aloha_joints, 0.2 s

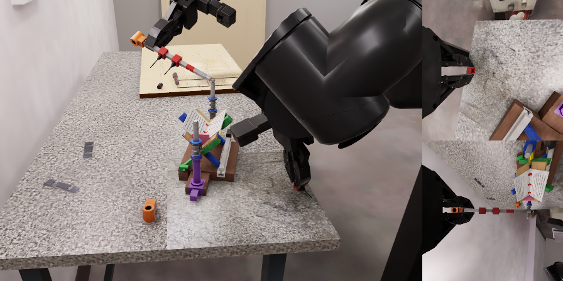R joints -113 -54 127 -98 23 -20 -3, 548 -81 292, 44 76 -48, -8 56 82, 10. L joints -63 46 -111 -137 156 -35 67, 161 65 28, -22 -13 -97, 50 -87 1, 20. Camera 242 755 499, 16 -86 -48, -98 -18 0
[-1.104, 0.802, -1.942, -2.386, 2.729, -0.609, 1.163, 0.19, -1.978, -0.942, 2.220, -1.702, 0.403, -0.353, -0.060, 0.10]

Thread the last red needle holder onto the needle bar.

[-1.131, 0.821, -1.918, -2.445, 2.744, -0.629, 1.204, 0.00, -1.978, -0.942, 2.220, -1.702, 0.403, -0.353, -0.060, 0.00]
